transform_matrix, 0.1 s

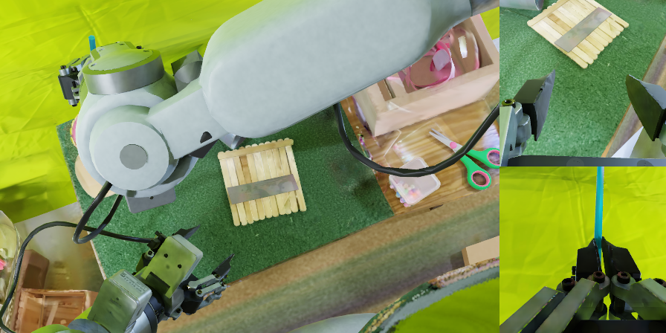R 524 94 260, 67 8 -74, 2 99 13, 5. L 312 40 70, 38 -64 -67, -86 -51 0, 59. Camera 129 59 943, 29 -11 -95, -37 -93 0
right matrix: -0.741 0.022 0.672 0.524 0.106 0.991 0.085 0.094 -0.664 0.134 -0.736 0.260; gripper: 0.005
left matrix: 0.343 -0.859 0.379 0.312 -0.571 -0.511 -0.642 0.040 0.746 0.004 -0.666 0.070; gripper: 0.059

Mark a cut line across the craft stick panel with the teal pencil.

right matrix: -0.744 0.017 0.668 0.519 0.103 0.991 0.089 0.099 -0.660 0.135 -0.739 0.229; gripper: 0.000
left matrix: 0.343 -0.857 0.384 0.288 -0.571 -0.515 -0.640 0.056 0.746 0.000 -0.666 0.070; gripper: 0.060
